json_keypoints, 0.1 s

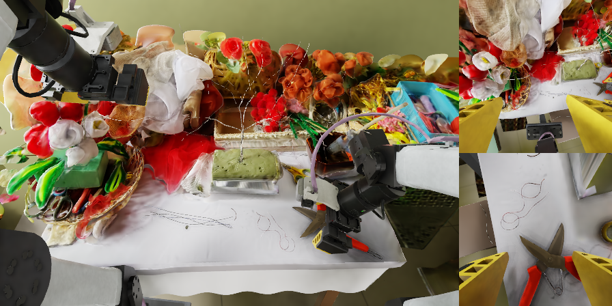R 220 -127 31, 4 46 -88, 99 -10 0, 94. L 270 269 303, 47 -1 -88, -2 -100 0, 94. Camera -81 14 568, 67 10 -74, 11 -99 -4
{"right": {"points": [214.5, -182.5, 137.3, 162.9, -121.0, 31.4, 276.8, -132.5, 31.1]}, "left": {"points": [213.2, 270.9, 408.7, 269.0, 212.3, 303.3, 271.2, 326.7, 302.9]}}

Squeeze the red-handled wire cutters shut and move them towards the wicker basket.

{"right": {"points": [226.7, -179.4, 134.8, 180.4, -120.8, 24.8, 293.7, -136.0, 28.5]}}
